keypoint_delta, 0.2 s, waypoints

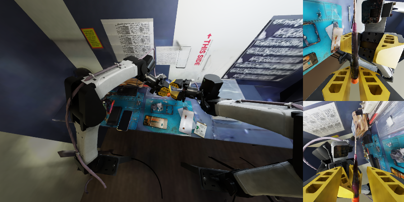R 92 377 316, -87 16 46, 1 95 -31, 48. L 70 366 280, 83 41 -39, 49 -86 15, 11. Camera 554, -5 85 53, 100 5 0

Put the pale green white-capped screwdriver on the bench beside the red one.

R499501500500542487499460513 L499502501495509499506490502
